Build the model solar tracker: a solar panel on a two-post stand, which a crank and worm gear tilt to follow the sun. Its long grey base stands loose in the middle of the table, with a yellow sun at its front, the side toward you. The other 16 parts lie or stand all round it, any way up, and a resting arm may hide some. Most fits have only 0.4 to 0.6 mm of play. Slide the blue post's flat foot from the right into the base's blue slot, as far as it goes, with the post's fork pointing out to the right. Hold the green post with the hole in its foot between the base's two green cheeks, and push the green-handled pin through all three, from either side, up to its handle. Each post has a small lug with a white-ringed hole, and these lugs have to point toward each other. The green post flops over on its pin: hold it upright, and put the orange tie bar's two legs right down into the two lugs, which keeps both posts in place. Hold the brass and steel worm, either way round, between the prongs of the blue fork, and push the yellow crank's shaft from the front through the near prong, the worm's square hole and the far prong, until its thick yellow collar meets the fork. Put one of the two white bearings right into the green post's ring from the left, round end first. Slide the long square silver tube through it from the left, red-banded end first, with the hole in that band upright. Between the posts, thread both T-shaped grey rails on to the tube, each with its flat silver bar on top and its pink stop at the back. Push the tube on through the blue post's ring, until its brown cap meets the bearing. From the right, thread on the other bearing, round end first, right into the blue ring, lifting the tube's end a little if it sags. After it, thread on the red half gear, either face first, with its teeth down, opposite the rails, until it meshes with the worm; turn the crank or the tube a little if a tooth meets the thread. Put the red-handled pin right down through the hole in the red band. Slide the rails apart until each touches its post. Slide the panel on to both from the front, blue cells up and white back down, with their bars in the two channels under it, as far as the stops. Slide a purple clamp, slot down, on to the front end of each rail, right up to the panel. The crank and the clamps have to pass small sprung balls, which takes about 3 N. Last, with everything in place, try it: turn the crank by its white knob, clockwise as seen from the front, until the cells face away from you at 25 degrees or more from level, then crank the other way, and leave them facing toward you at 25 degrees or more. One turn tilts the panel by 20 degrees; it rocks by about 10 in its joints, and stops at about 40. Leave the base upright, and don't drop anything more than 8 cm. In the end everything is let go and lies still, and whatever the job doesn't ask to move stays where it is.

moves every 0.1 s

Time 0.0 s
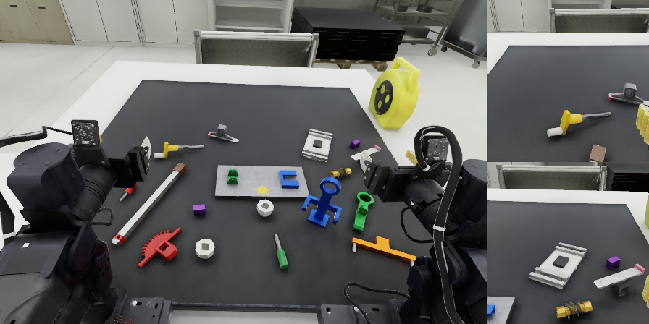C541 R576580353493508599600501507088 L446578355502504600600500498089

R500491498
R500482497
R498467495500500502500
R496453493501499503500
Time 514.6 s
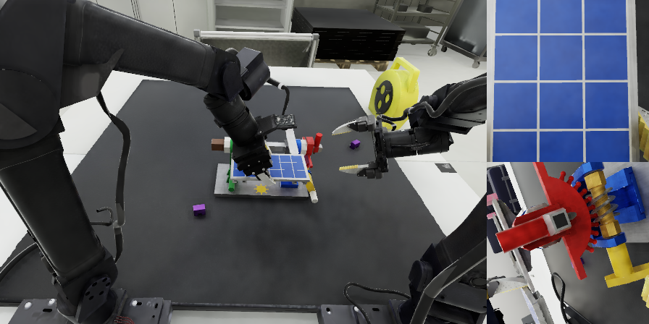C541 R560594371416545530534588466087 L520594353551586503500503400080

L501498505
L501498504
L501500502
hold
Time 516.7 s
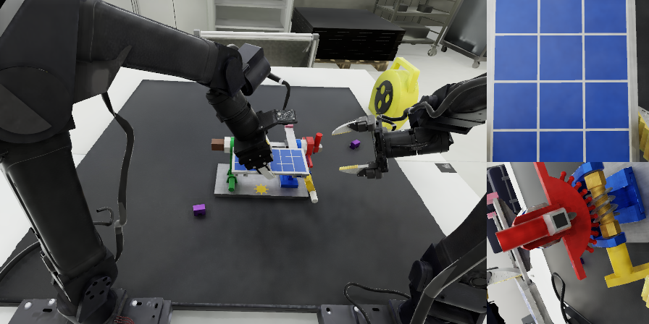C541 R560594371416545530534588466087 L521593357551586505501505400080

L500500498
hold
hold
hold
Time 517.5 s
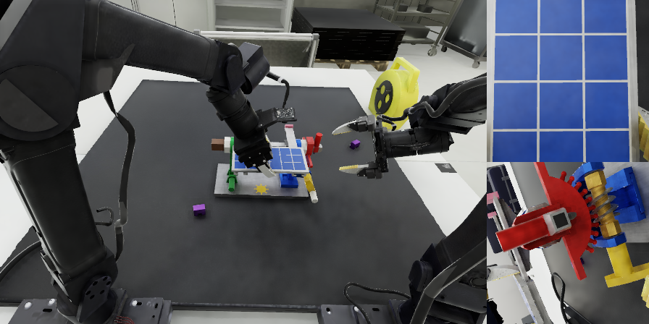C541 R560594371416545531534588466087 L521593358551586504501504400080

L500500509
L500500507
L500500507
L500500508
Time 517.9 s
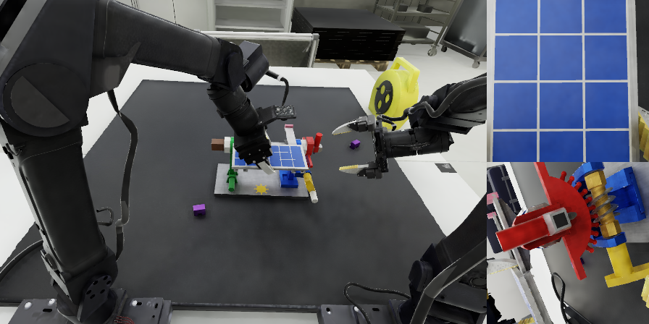C541 R560594371416545531534588466087 L521593361551586504500504400080

L500500507
L500499508
L500499509
L500499509
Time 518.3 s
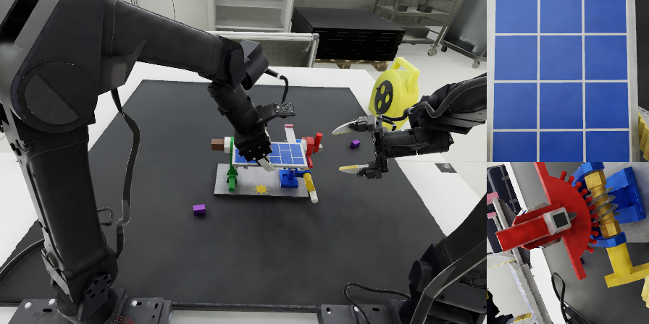C541 R560594371416545531534588466087 L521593363551586503500504400080

L499500509
L500500509
L500499508
L500499509
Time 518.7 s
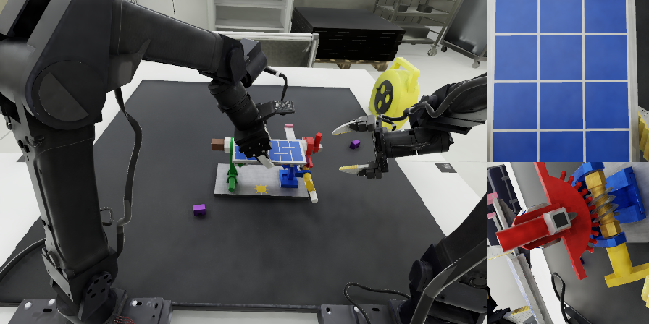C541 R560594371416545531534588466087 L521593365551586504500504400080

L500499509
L500499508
L500499508
L500499508
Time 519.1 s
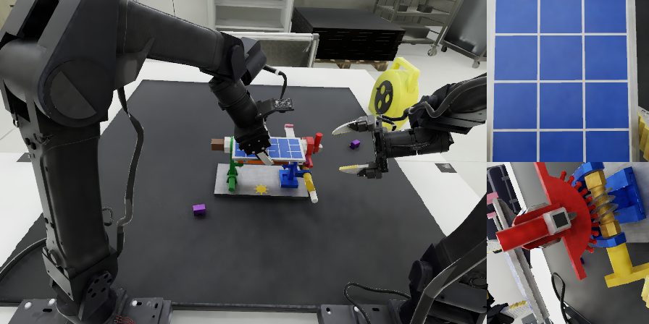C541 R560594371416545531534588466087 L521593367551586503500504400080

L500499508
L500499509
L500499509
L500499508
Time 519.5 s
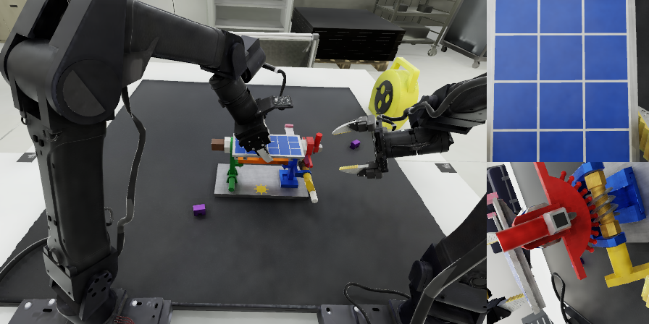C541 R560594371416545531534588466087 L521593370551586504501504400080

L500499508
L501499508
L501499507
L501499508
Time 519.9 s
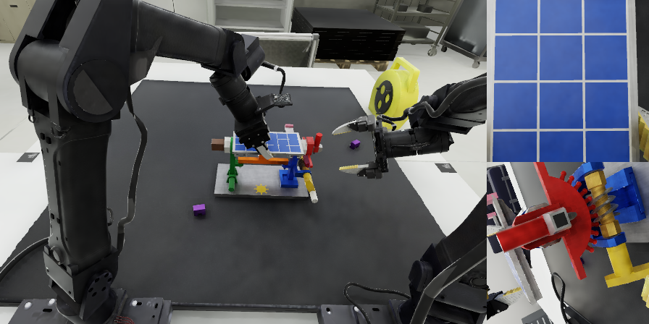C541 R560594371416545531534588466087 L521593373551586504501504400080

L500499508
L500499508
L500499507
L501499508
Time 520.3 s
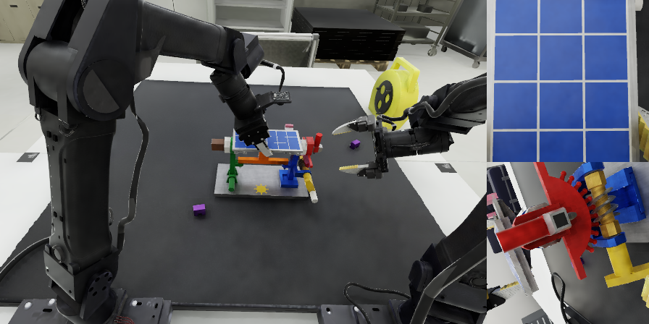C541 R560594371416545531534588466087 L520593375551586504501504400080

L501499507
L501499508
L500499508
L501500507
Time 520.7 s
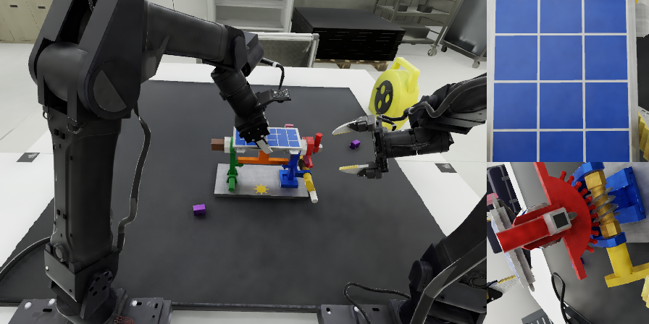C541 R560594371416545531534588466087 L521593378551586504501504400080

L500499506
L501500505
L501500506
L500500506
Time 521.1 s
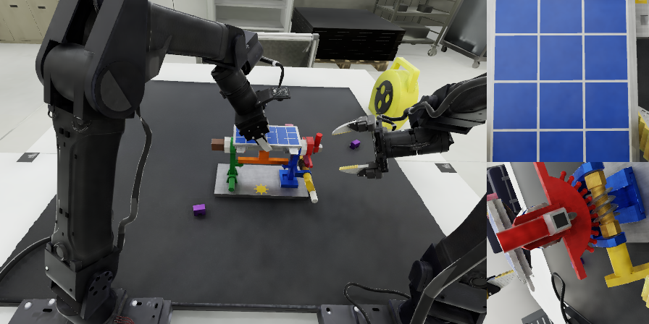C541 R560594371416545531534588466087 L521593380551586504500504400080

L500500504
L500500502
hold
hold
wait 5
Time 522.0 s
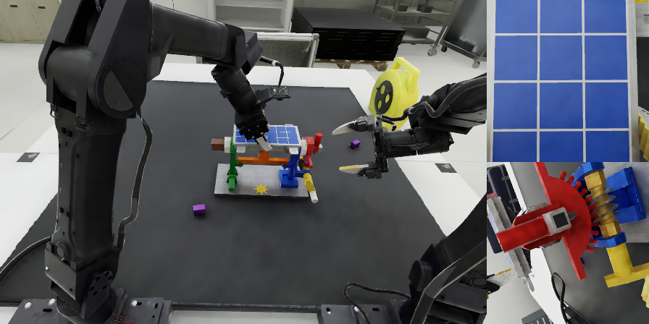C541 R560594371416545531534588466087 L521593380551586503500504400080

R506501504504499497500 L500500501500500500514
R513502509508498495500 L500500500500500500509
R520505517513497491493 L497493500500500500508
R524508525518495488493 L492490497
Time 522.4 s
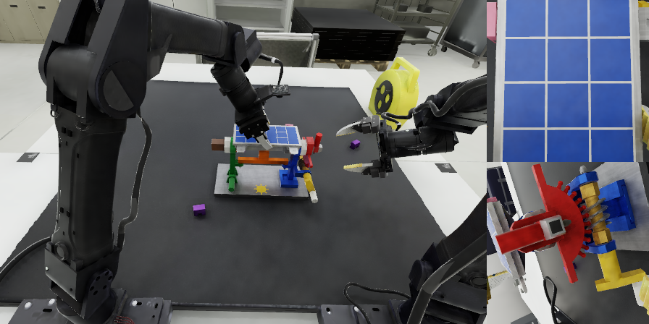C541 R563594372418547533539588472083 L520591381552585504500504400088

R525512529520494485484 L489485497
R526514530521493484487 L487482497
R526514532522493483480 L490477493500498502500
R527515532522492483485 L494472490499496503500
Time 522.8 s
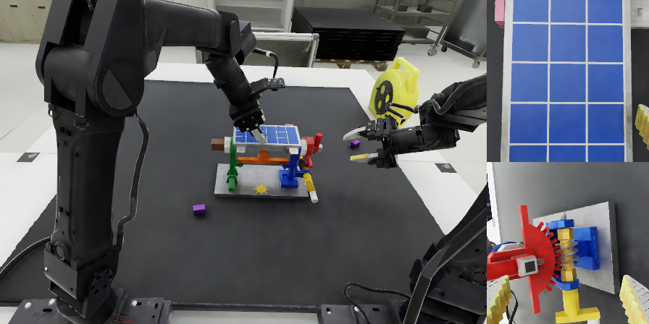C541 R571598380423551538553584493058 L517587380551586501501501400088

R527515531521492482493 L496472482498490506500
R528516532520492482500 L496474477497485509500
R528516532520493481500 L495482471495480511489
R528517532520493481500 L495487470495477512489
